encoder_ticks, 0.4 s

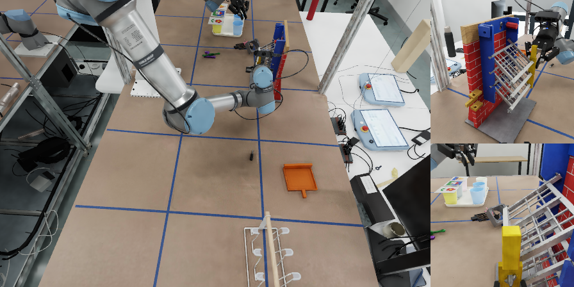R joints 49 -48 58 10 133 16, 579 -88 199, 6 87 -49, 100 -8 0, 24. L joints -49 -96 -100 -177 -113 -24, 498 282 276, 41 -76 -50, -88 -47 0, 21. Camera 403 -1124 972, -2 58 -82, 100 6 1
2600,1500,2708,2161,3556,2229,24,1485,950,915,37,757,1772,21

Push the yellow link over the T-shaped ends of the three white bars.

2599,1502,2707,2158,3555,2228,4,1489,953,911,42,761,1764,21
